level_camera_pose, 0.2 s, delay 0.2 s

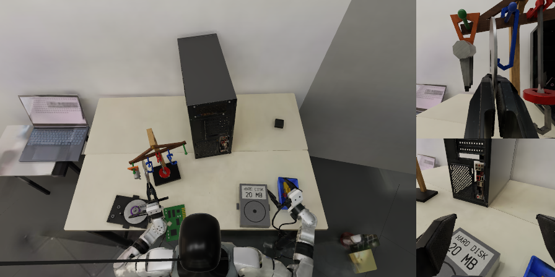R 256 962 365, -53 8 85, 85 -4 53, 81. L -263 941 368, -26 -46 85, 95 1 30, 3. Camera 1147, -2 85 53, 100 3 0
R564740341447508585585496553081 L434735342474454585595501530003

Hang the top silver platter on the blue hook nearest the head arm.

L436736343473454585595501531000
